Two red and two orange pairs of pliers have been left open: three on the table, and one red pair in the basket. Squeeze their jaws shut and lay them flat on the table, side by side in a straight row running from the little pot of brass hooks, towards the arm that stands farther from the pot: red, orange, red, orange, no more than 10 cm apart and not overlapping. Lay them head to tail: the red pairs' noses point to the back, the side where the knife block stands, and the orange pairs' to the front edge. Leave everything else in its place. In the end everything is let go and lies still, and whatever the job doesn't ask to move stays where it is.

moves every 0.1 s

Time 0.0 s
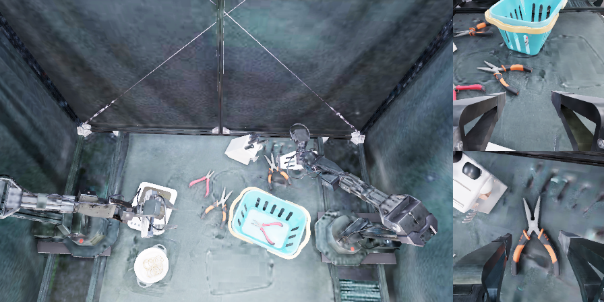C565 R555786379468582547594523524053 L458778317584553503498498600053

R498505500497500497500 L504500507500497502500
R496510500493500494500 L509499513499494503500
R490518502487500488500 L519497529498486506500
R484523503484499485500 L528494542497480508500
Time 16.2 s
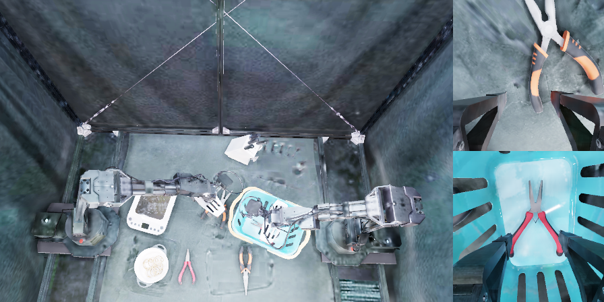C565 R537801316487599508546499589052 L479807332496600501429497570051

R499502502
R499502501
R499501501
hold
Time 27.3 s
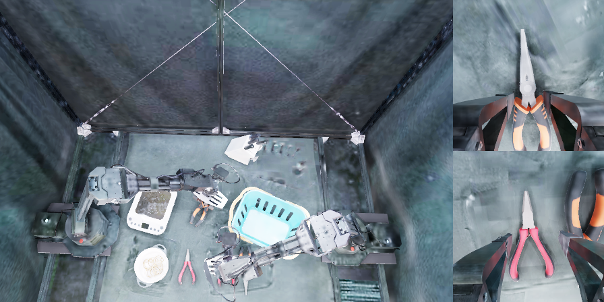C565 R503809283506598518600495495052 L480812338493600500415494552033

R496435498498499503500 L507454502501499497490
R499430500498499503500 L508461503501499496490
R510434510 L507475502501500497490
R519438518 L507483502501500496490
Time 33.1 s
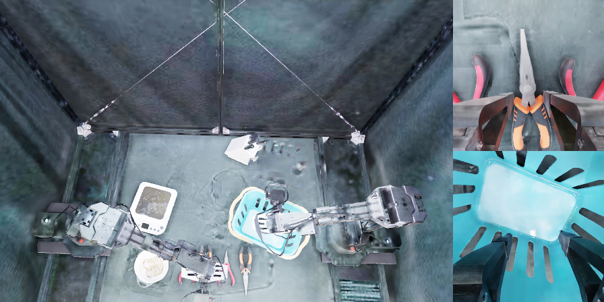C565 R540790313503599516600498496052 L482813277501600500600499498033

hold
hold
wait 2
L500498500501500500516
L500497500501500500516
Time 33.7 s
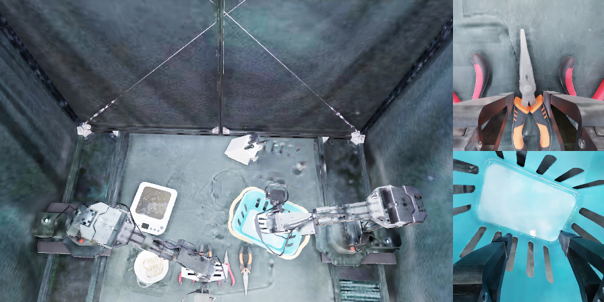C565 R540790313503599516600498496052 L482813277501600500600499497040

L500490500500500500518
L501484499500500500506
L499466501
L499449504
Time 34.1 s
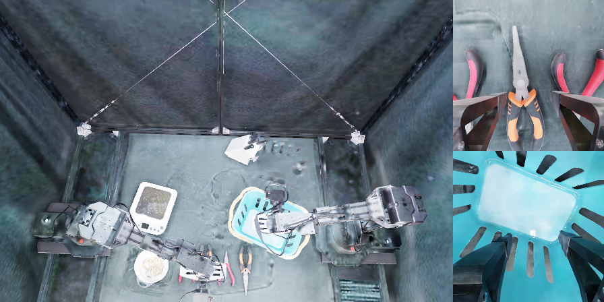C565 R540790313503599516600498496052 L479809278498600501600503497051

L486446517499499497500
L473452530499500496500
L460464541
L454473544
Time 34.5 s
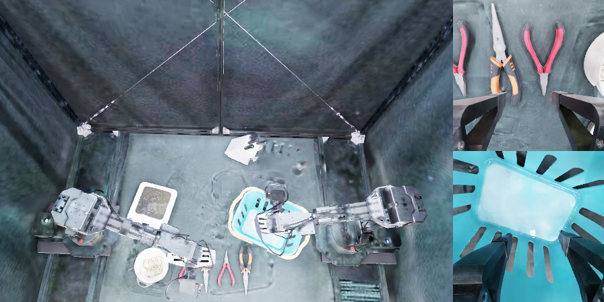C565 R540790313503599516600498496052 L469795288500600500600500497051

L453477545
L451480545
L451481545
L451482545
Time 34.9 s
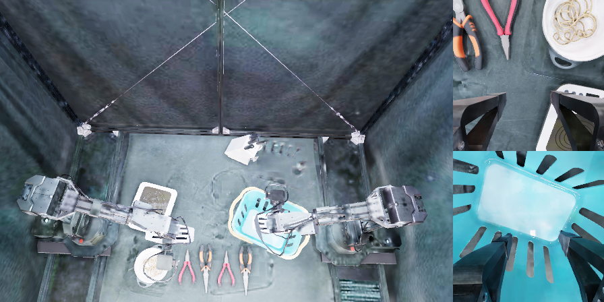C565 R540790313503599516600498496052 L453787304501600500600499497051

L455492541500499501500
L459501537
L473513523
L486520511
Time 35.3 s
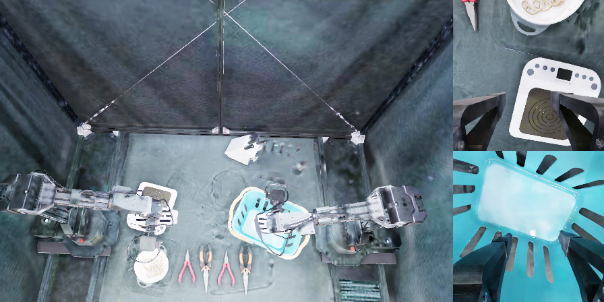C565 R540790313503599516600498496052 L441787315501600499600499498051

L496515502
L499509500
L499505500
L499504500
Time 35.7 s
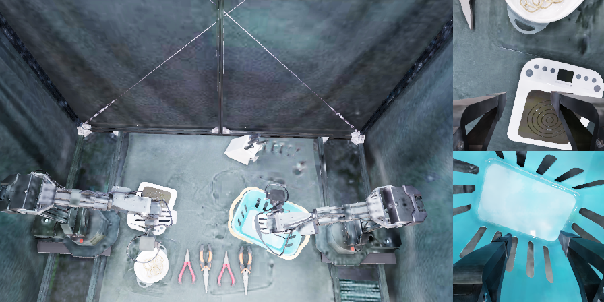C565 R540790313503599516600498496052 L440790316502600499600498498051

L499504500
L499504500
L499504500
L499502500
hold
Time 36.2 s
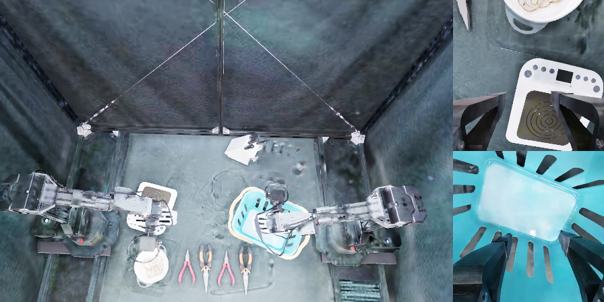C565 R540790313503599516600498496052 L440791316501600499600499498051

hold
hold
hold
hold
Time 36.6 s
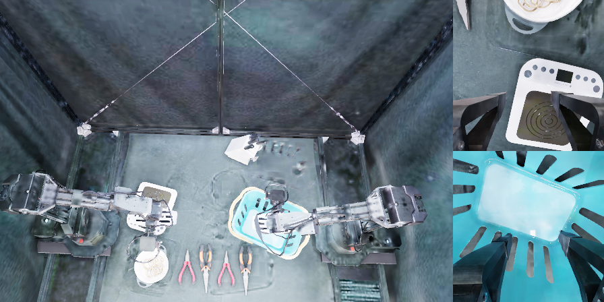C565 R540790313503599516600498496052 L440791316500600500600500498051

hold
hold
hold
hold
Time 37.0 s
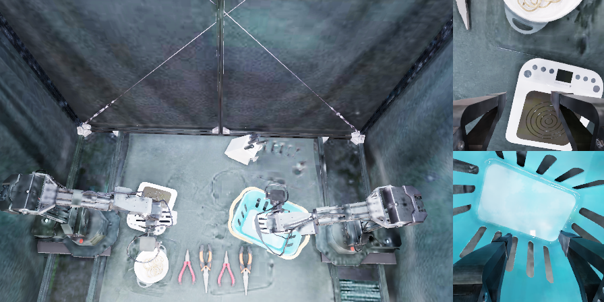C565 R540790313503599516600498496052 L440791316500600500600500498051

hold
hold
hold
hold
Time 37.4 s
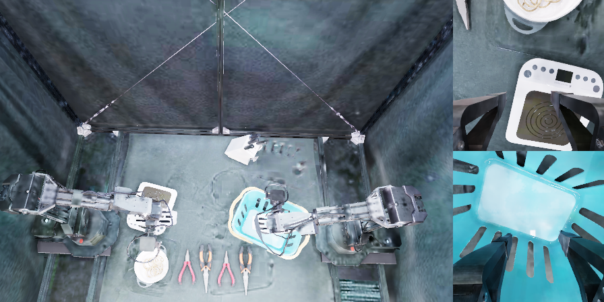C565 R540790313503599516600498496052 L440791316500600500600500498051

done
